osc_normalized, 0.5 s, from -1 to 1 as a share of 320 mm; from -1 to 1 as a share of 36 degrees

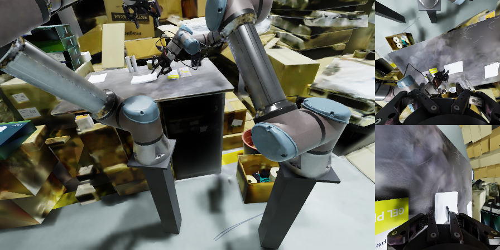R 520 409 813, -20 67 -71, -21 68 70, 33. L 370 341 1080, 46 0 -89, 2 100 0, 88. Camera -475 19 1159, 79 17 -58, 16 -98 -8

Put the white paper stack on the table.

[0.003, -0.005, 0.002, 0.000, 0.000, 0.000, 0.26, 0.000, 0.000, 0.000, 0.000, 0.000, 0.000, -1.00]
